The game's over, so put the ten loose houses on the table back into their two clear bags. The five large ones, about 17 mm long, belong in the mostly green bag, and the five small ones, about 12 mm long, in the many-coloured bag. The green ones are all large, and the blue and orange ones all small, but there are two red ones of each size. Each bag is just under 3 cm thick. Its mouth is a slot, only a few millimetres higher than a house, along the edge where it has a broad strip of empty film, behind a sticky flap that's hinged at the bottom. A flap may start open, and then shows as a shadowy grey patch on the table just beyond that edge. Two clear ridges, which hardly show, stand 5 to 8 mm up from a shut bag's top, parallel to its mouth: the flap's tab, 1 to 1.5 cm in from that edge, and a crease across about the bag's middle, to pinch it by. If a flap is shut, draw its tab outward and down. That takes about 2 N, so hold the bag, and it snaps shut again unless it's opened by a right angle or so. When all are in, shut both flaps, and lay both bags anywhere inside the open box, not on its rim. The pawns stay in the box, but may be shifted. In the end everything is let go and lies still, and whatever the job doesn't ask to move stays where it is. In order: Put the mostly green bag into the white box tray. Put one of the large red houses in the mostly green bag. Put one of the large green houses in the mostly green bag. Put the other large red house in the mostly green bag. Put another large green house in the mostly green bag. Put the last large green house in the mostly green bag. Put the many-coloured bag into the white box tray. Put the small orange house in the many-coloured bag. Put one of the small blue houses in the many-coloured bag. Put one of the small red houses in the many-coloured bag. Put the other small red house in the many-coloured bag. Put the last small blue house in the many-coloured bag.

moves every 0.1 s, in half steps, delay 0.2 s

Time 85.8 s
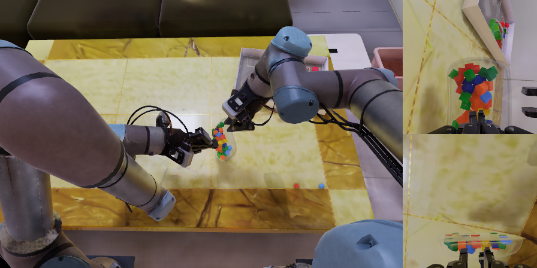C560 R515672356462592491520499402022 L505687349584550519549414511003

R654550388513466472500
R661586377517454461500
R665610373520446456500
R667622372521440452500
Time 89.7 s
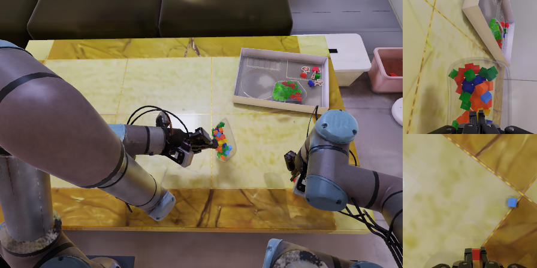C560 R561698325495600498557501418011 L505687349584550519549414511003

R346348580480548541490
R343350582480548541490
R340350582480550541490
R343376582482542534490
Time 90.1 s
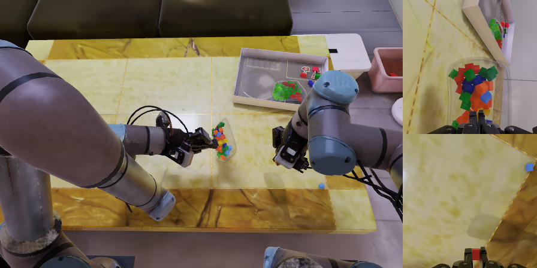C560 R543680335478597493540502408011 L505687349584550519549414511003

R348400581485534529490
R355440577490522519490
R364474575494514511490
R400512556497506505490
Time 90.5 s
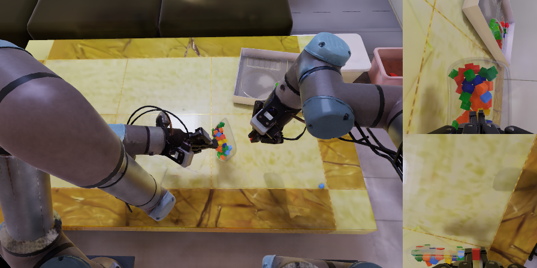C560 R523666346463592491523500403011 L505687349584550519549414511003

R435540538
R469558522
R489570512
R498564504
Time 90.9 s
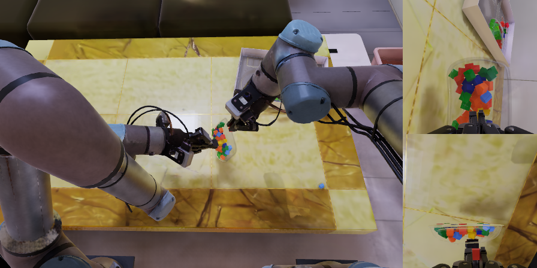C560 R514668351461592491521499402011 L505687349584550519549414511003

R501554501
R503536500
R501522499
R501512499
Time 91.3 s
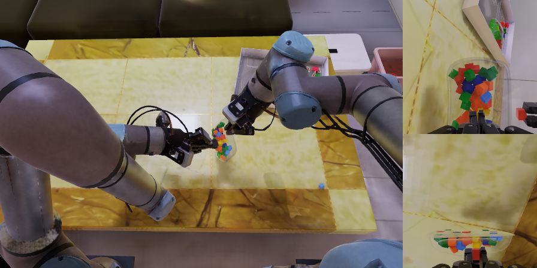C560 R513676352461592491521499402011 L505687349584550519549414511003

R500506500
hold
hold
hold
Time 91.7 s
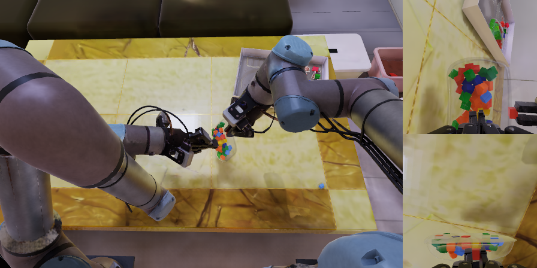C560 R513677352461592491521499402011 L505687349584550519549414511003

hold
R500498500500500500514
hold
R501498499500500500505
R501498499500500500505
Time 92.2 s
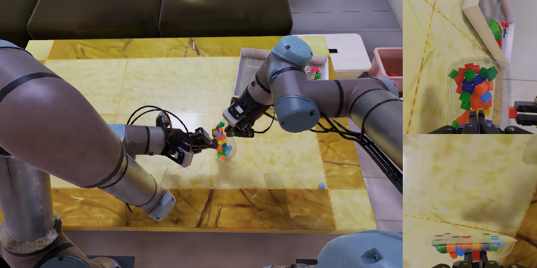C560 R513677352461592491521499402011 L505687349584550519549414511003

R503498500500500500505
R503496500
R518464503
R535432504500500500505
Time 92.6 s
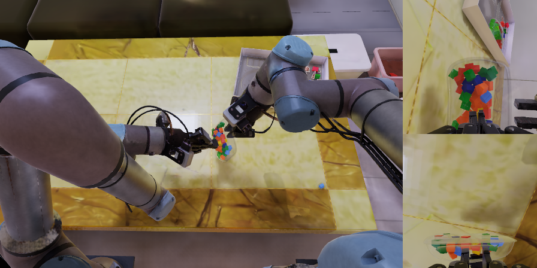C560 R514677352461592491521499402015 L505687349584550519549414511003

R579434486500502500500
R618446468
R652488449495536488500
R673528433490570477500
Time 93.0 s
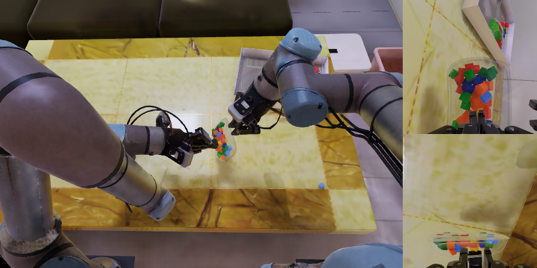C560 R522670350461592491520499402021 L505687349584550519549414511003

R685562425485600468500
R689582421483620462500
R693594420481632458500
R695600419482636455500
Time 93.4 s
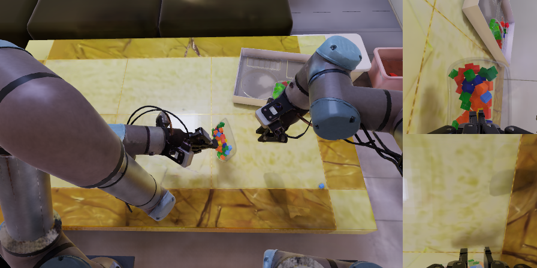C560 R541674343468595497491494401021 L505687349584550519549414511003

R696602417482638455500
R695602416482638455500
R675600423485614462500
R653596432488590471500
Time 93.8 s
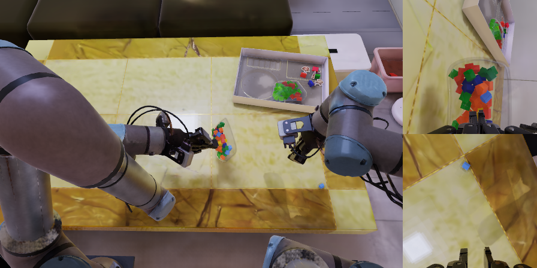C560 R564686334487599503438494422021 L505687349584550519549414511003

R608572450493558483500
R567548467495534488500
R537528481498518494500
R518514490499508496500
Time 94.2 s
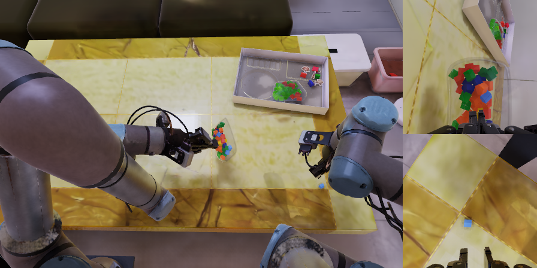C560 R581696326499600501414499449021 L505687349584550519549414511003

R509508495
R504504499
hold
hold
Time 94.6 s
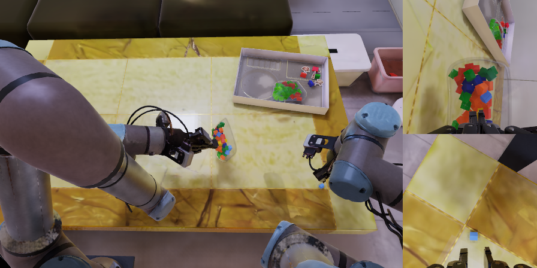C560 R584698325500600500412500452021 L505687349584550519549414511003

hold
hold
hold
R505524490501506501500
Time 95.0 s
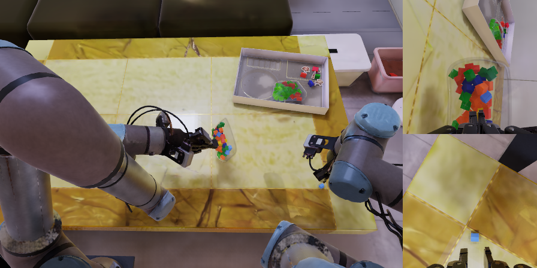C560 R584698325501600500412501452021 L505687349584550519549414511003

R511548482501512501500
R510564481501512501500
R510572484500510500500
R506562489
R505548493
R502532496
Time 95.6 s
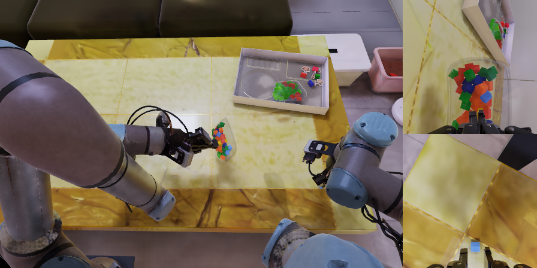C560 R585705323500600500410500456021 L505687349584550519549414511003

R500520497
R500510497499500501478
R501504499499500501478
R501502499500500500478
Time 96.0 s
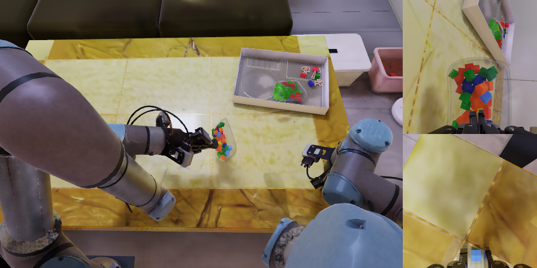C560 R585709323500600500410500456021 L505687349584550519549414511003

hold
R500500500500500500489
R500500500500500500489
R500500500500500500489
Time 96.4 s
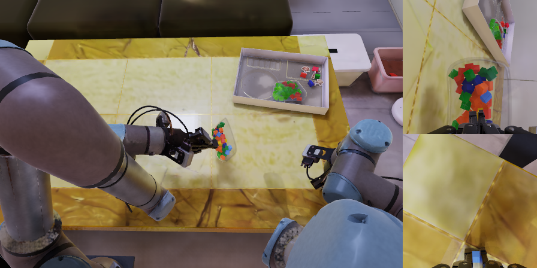C560 R585709323500600500410500456011 L505687349584550519549414511003

hold
R494466502
R490434504
R452406521505474509490
R417388539509446516490
R376382553511420525490
R347378566514402531490
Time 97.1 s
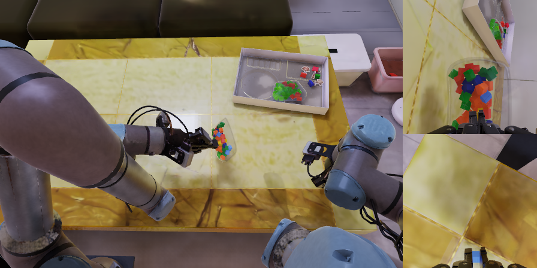C560 R581700325497600501414498448011 L505687349584550519549414511003

R328378571516392534490
R320376574518388535490
R314376576518386535490
R313378575518386535490
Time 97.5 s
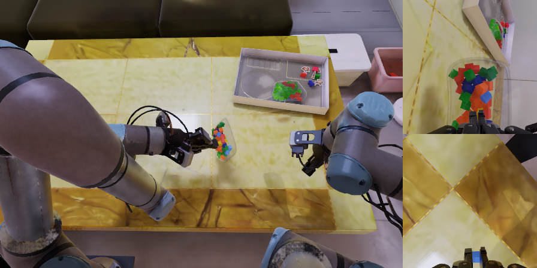C560 R564688332485599503440493421011 L505687349584550519549414511003

R311378576518386535490
R311380576516384536490
R317400574514402531490
R323420571513418526490
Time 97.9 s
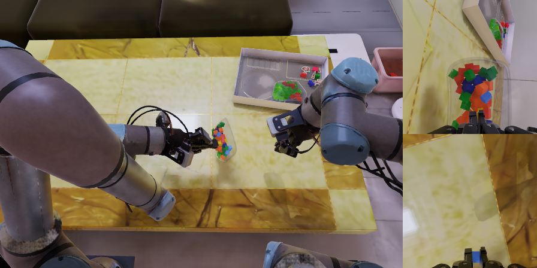C560 R542673341470595499484494401011 L505687349584550519549414511003

R336454568507446517490
R347482563505466512490
R389516547502482506490
R427542532503492503490
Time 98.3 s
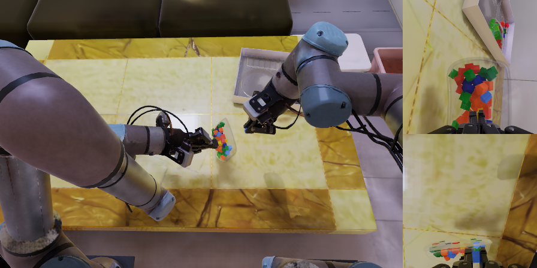C560 R521665350462592492516498401011 L505687349584550519549414511003

R462560520
R485572510
R497568503
R500558500
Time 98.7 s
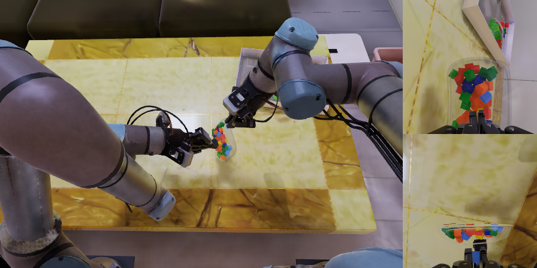C560 R513670354461592491520499402011 L505687349584550519549414511003

R500538500
R500524500
R500512500
R500506500
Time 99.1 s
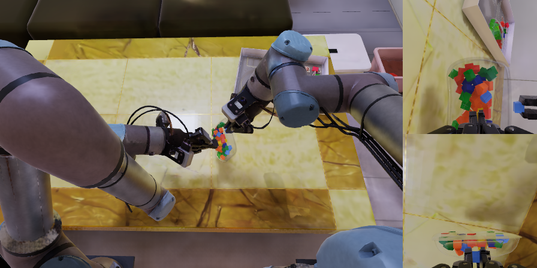C560 R513676354461592491520499402011 L505687349584550519549414511003

hold
hold
hold
hold
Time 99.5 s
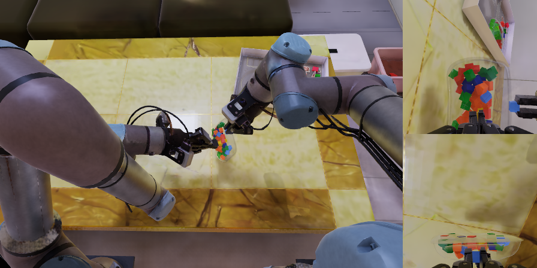C560 R513677354461592491520499402011 L505687349584550519549414511003

R500500500500500500514
hold
R500500500500500500505
R500500500500500500505
R500498500500500500505
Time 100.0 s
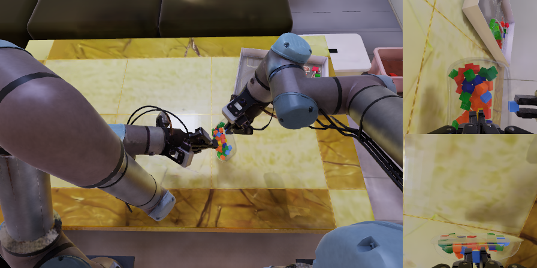C560 R513677354461592491520499402020 L505687349584550519549414511003

R501496501
R517462504
R532428506500500500505
R531428508
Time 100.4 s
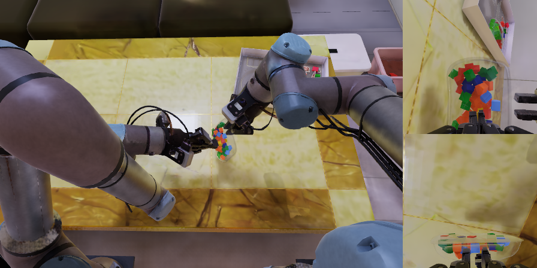C560 R513677354461592491520499402020 L505687349584550519549414511003

R524440506
R514462504
R508478503
R504488502
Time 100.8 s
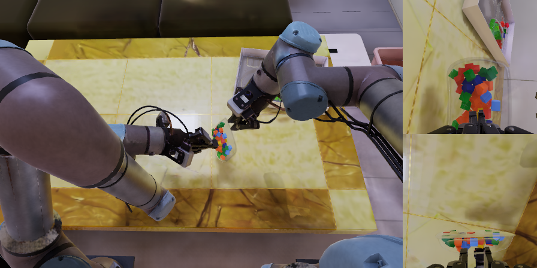C560 R516669354461591491520499402021 L505687349584550519549414511003

R503492503
R501496501
hold
hold
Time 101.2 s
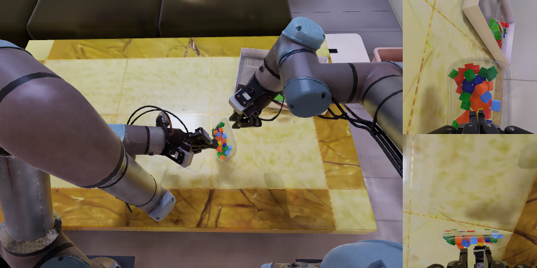C560 R517668355461592491520499402021 L505687349584550519549414511003

hold
hold
R503510497500498500482
R507520496500496500482
R527522500500496500482
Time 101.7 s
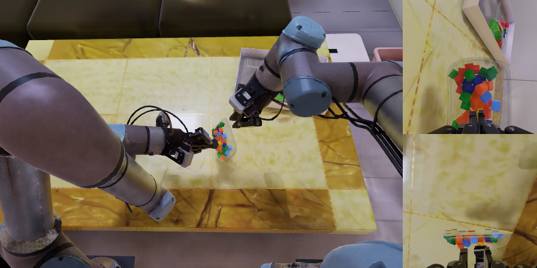C560 R517668355461592492520499402021 L505687349584550519549414511003

R545524503
R560534508497498500494
R572544512
R560562508
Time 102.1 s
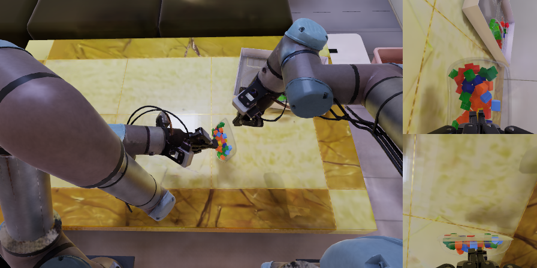C560 R521670355461592491521500402003 L505687349584550519549414511003

R546576504
R517576501
R490574495
R471544491
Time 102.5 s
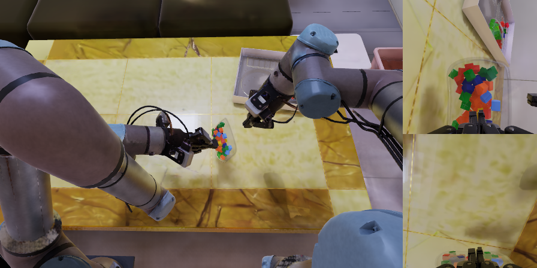C560 R527677357461592491522499402003 L505687349584550519549414511003

R460516488
R453490486
R451474487
R451474487
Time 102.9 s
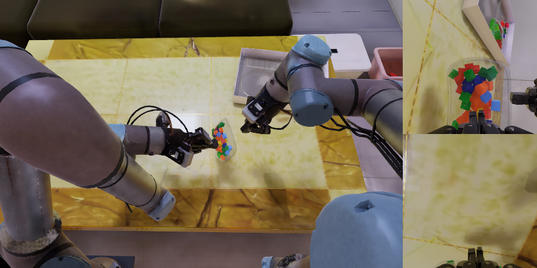C560 R524682356461592490522499402003 L505687349584550519549414511003

R451474490
R457486490
R464496492
R476496494
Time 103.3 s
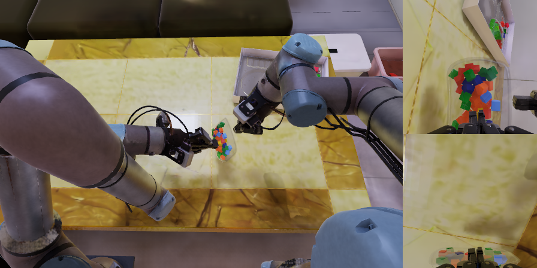C560 R518679354461592490522499402003 L505687349584550519549414511003

R486496496
R506468500
R521438506
R522440504
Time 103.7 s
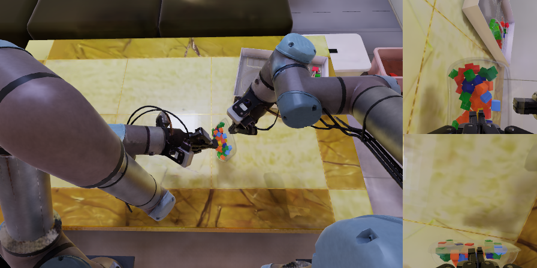C560 R516677354461592490522499402003 L505687349584550519549414511003

R520452504
R513472502
R506486500
R503494500
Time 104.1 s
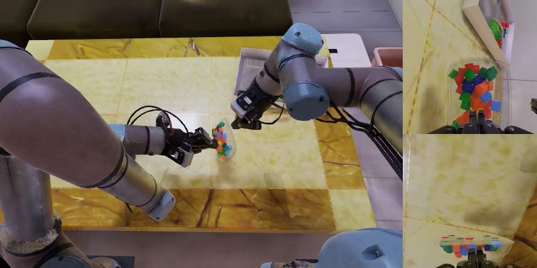C560 R518671354461592490522499402003 L505687349584550519549414511003

hold
hold
hold
hold
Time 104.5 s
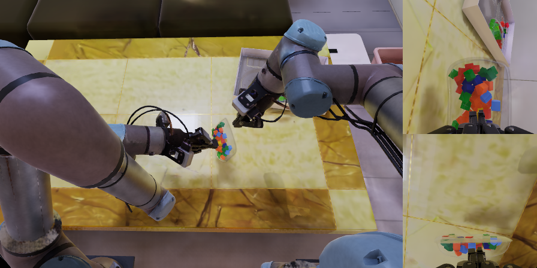C560 R519670354461592490522499402003 L505687349584550519549414511003

hold
R544486493
R590470484
R641466463504498489516
R675468444506496479516
R699478426509494468516
R711486413511492461516
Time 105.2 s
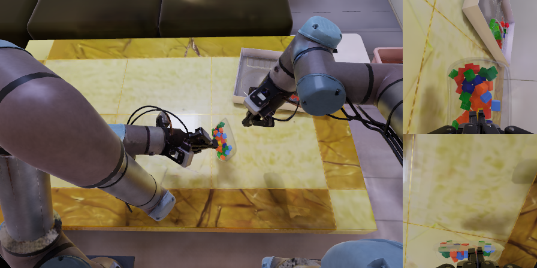C560 R531667352463592491522499402003 L505687349584550519549414511003

R716492403511490455505 L525502528500506518496
R719494397511490453500 L552502558501512537496
R720496396511490453500 L575502585499520554496
R722496395511490453500 L589500603499524565496
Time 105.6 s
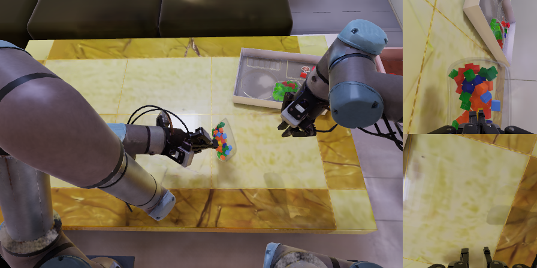C560 R556665343479598495525500403019 L506687351582554518553416511003

R668498418508492464500 L595498611500526572496
R614500442504494475500 L598496614500528575496
R563500466502496485500 L599494615501530577496
R529502482501498492500 L599492615501530577496
